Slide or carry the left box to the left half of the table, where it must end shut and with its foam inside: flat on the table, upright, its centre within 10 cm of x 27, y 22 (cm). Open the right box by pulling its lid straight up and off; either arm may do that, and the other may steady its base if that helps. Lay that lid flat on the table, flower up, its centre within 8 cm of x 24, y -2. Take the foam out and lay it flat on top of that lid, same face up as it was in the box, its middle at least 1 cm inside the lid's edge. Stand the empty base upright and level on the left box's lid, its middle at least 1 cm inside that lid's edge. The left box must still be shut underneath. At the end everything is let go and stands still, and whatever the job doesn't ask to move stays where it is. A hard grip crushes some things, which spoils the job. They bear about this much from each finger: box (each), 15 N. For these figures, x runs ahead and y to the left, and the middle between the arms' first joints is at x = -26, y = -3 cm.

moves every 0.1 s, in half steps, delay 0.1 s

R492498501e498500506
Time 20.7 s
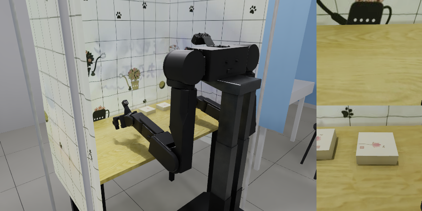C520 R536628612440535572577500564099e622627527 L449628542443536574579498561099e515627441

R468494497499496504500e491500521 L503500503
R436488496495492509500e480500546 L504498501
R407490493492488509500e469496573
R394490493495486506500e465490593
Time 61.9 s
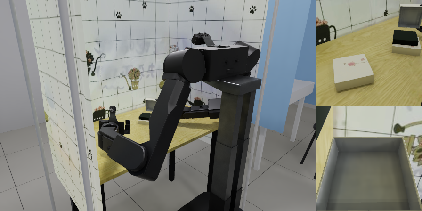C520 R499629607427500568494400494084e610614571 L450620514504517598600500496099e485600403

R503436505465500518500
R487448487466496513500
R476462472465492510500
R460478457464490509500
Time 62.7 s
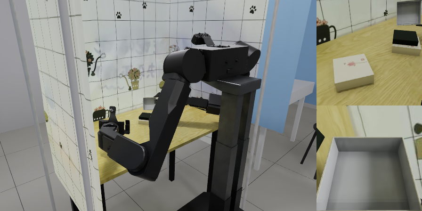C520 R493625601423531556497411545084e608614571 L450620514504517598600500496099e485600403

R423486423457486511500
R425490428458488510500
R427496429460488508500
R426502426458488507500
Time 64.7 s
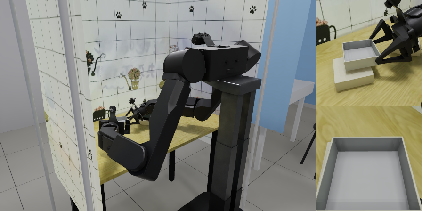C520 R452638560414547481478499597084e569613560 L450620514504517598600500496099e485600403

R470500457495496503500e476486504
R479504462499494502500
R485510474
R485512477
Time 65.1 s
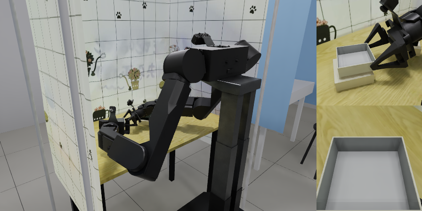C520 R449639556414546479476499597084e567612561 L450620514504517598600500496099e485600403

R485510477
R486504476
R489504473e487494497
R489504473e487494497
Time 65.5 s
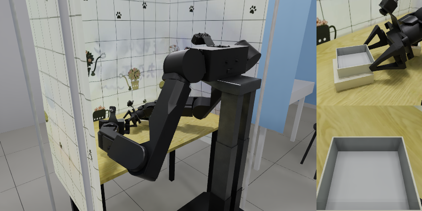C520 R448640557413545479476499597084e567611562 L450620514504517598600500496099e485600403

R492504472
R494504479
R494504479
R496504483
R494504485
R494502485
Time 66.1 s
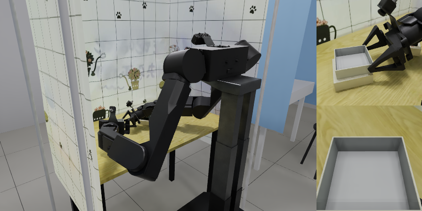C520 R447640556413545479476499597084e566610562 L450620514504517598600500496099e485600403

R494500485
R494500485
R494500485
R497500487
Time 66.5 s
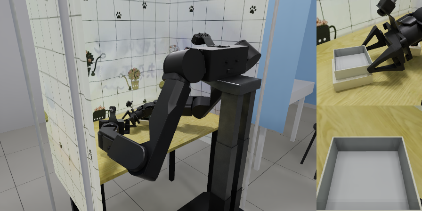C520 R447640555413545479475499597084e565610562 L450620514504517598600500496099e485600403

R498500493
R500500497
hold
R500500497497500500517
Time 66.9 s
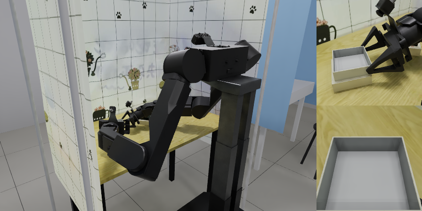C520 R447640555413545478475499597084e565610562 L450620514504517598600500496099e485600403

R500500497499500502517
R498494499499500502511
R497490500
R496486502
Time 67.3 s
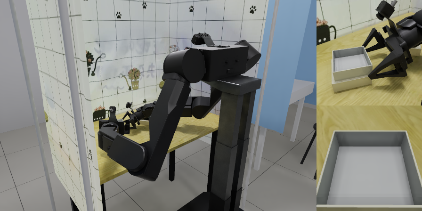C520 R447642554414546478475500597099e565610562 L450620514504517598600500496099e485600403

R496486502
R496490502
R500458500
R504426501
R528428516502508507500
R557462534502516507500
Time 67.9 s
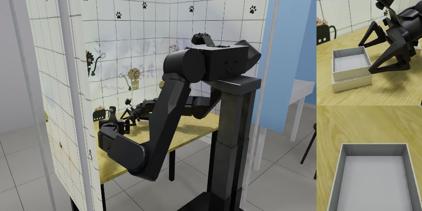C520 R447634553414547477475501597099e567611561 L450620514504517598600500496099e485600403

R585502542502518501500e590534504
R599520566504520495500e601528516
R600516577509520495500
R591506560504518498500
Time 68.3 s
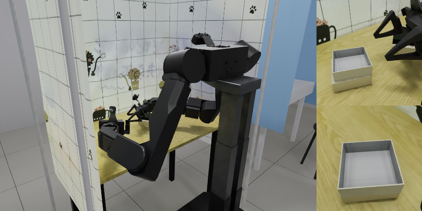C520 R458630556411544486485502599099e577617559 L450620514504517598600500496099e485600403

R564504542504512498500
R567506550505514497500
R579506558505518497500
R598512563507520495500
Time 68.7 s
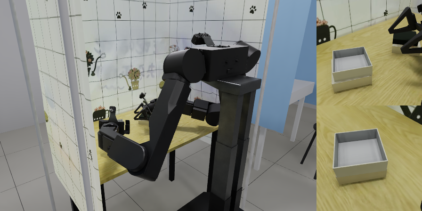C520 R467628560410543493493503600099e587620557 L450620514504517598600500496099e485600403

R603516564508520494500
R595506561508520496500
R593502557505520497500
R595504558507520495500
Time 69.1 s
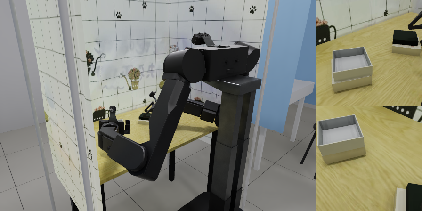C520 R482628567410543504506504600099e601623554 L450620514504517598600500496099e485600403

R598504558507518495500
R596502556507518495500
R595504558508520494500e578494487
R588506554507520495500
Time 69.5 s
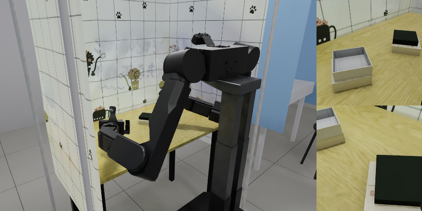C520 R495628574411544514518504598099e612624550 L450620514504517598600500496099e485600403

R574508548507516495500
R538518542509508492500
R509520536508504494500
R496526530508502494500
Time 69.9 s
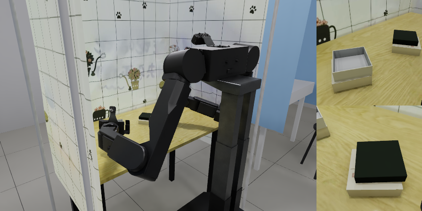C520 R503629578413544521525504597099e618624547 L450620514504517598600500496099e485600403

R493526530505502494500
R494524523505502494500
R494520516
R493518512
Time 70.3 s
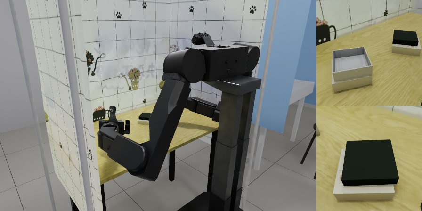C520 R501632582413544523527502596099e617624549 L450620514504517598600500496099e485600403

R490514512
R485512511
R487510510
R492508506
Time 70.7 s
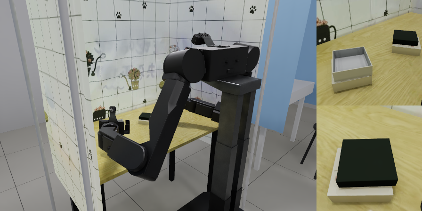C520 R500633583414545524527501596099e615623550 L450620514504517598600500496099e485600403

R498506506
R498504506
R499504504
R497502503
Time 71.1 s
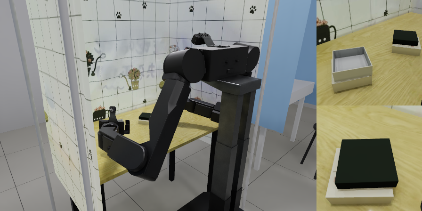C520 R499634583414545524527501596099e615624550 L450620514504517598600500496099e485600403

hold
hold
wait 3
R476508504500496500500
R458514507
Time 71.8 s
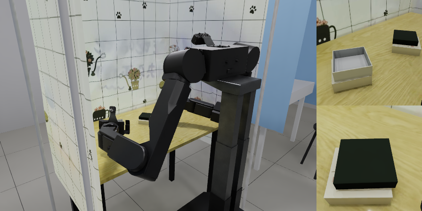C520 R499634584414545524527500596099e613623551 L450620514504517598600500496099e485600403

R454516511498496499500
R464518506
R475522508
R481518505
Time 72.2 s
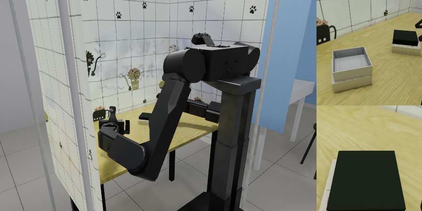C520 R491637586414545522525500597099e607623554 L450620514504517598600500496099e485600403

R485514503
R489510504
R490510502
R490512502
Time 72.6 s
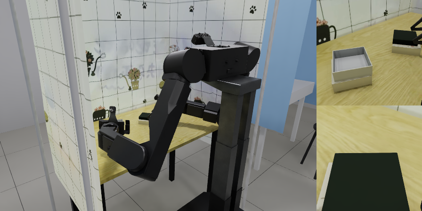C520 R488639587414546522525500597099e604623554 L450620514504517598600500496099e485600403

R489512501
R490512502
R494506501500500500495
R497502500500500500495
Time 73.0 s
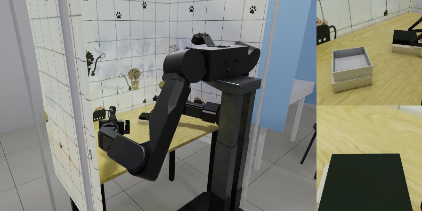C520 R486641587414546522525500597099e602623555 L450620514504517598600500496099e485600403

R500500500500500500494
R500500500500500500494
R500500500500500500494
R500500500500500500494
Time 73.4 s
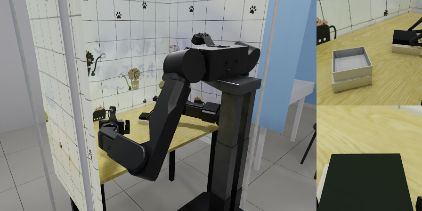C520 R486641587414546522525500597089e602623555 L450620514504517598600500496099e485600403

R500500500500500500494
R500500500500500500494
R500500500500500500494
R500500500500500500494
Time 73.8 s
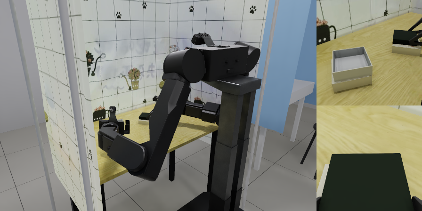C520 R486641587414546522525500597079e602623555 L450620514504517598600500496099e485600403

R500500500500500500494
R500500500500500500494
R500500500500500500494
hold
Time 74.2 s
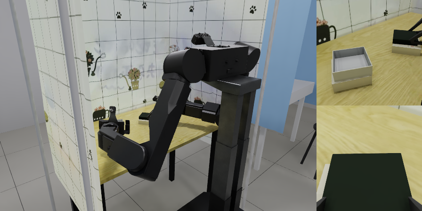C520 R486641587414546522525500597070e602623555 L450620514504517598600500496099e485600403

hold
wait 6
R500474500500500500495 L504496517507506514500
R500446500500500500495 L512494533514512527500
R498436496484498507495 L511488546517512530500
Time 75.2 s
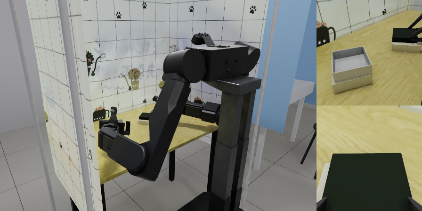C520 R486641587415548522525500597069e601623555 L450620515505516599599508493099e485600403

R495438493469496513507 L512484551517512530500
R500452503465498510500 L517486548517514527500
R502460504464498509500 L519486549517514530500
R502462501464498509500 L518486551517514530500
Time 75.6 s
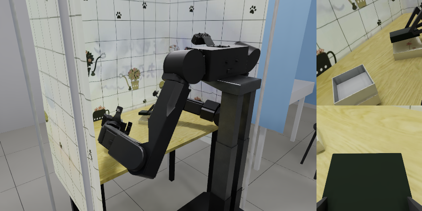C520 R486633584413548508521523595069e600622555 L452618523512508599594532486099e483604410

R500464503464498509500 L519486549518514528500
R499468502464498509500 L517488548517514530500
R500470503462498508500 L517490548515514528500
R502476501461498507500 L519490549514514530500
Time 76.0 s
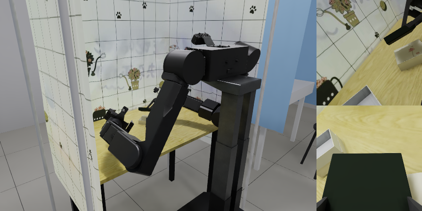C520 R485627583410544492516548586069e598623555 L455616531521500598582555483099e480606416

R502478504461500507500 L519490549514514530500
R503478503461500507500 L519490549515514528500
R502476501461498507500 L517492548515514528500
R502476501461498507500 L517492548515514528500
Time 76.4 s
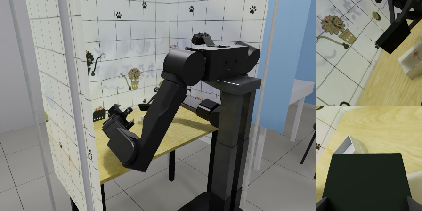C520 R486623581409536479512571570069e595623553 L458614539530496595565574482099e476607423

R502476504461498507500 L517492548514514530500
R502476501461498507500 L516492550514514530500
R500476503461498507500 L519490549515516528500
R502474501460498508500 L517492548514514530500
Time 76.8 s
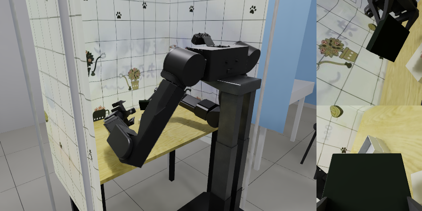C520 R486619580409526467508588547069e592623551 L462613547541495591544589485099e472607431

R503476503461498507500 L516494550514514530500
R504476501461498507500 L517492548514514530500
R502476501461498507500e502498510 L516492550513514529500
R500474500461498507500e507496514 L517490548515514528500
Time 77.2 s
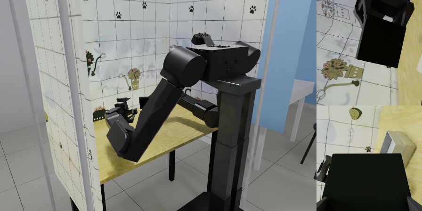C520 R486614579409510459503598520069e589624549 L465611555550496586521597492099e468607441

R507484504466496503500 L515492548515514528500
R512494510480500502500 L510496535507508516500
R511502515493502499500 L511498527502504507500
R508502509e524494525 L514500524
